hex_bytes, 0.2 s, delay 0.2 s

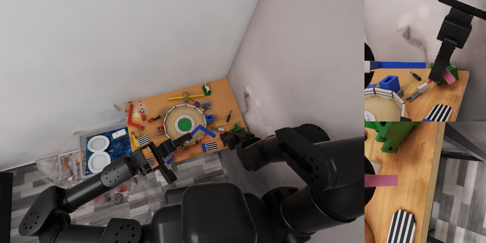R 203 852 205, -19 90 40, -90 1 -43, 11. L 20 744 174, 77 38 51, -38 92 -12, 12. Camera 908, -1 95 31, 100 1 0

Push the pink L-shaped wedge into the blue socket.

71576588E82D800822FFF800800800800800800FFF
